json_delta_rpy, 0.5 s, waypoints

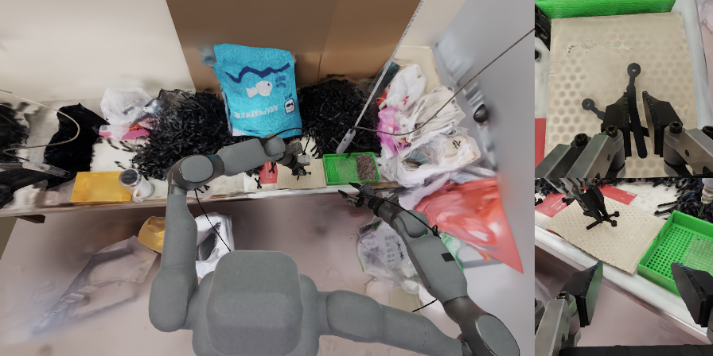R 457 -335 154, 64 50 -59, 62 -79 0, 59. L 562 -180 55, 5 -50 -86, -99 -12 1, 12. Camera 34 -12 1203, 40 0 -92, 4 -100 2

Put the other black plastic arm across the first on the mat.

{"right": {"position": {"x": 0.0, "y": 0.1, "z": 0.1}, "grip": 0.60}, "left": {"position": {"x": 5.4, "y": 2.3, "z": -17.0}, "rotation": {"roll": 0.0, "pitch": -0.3, "yaw": -1.6}, "grip": 0.26}}
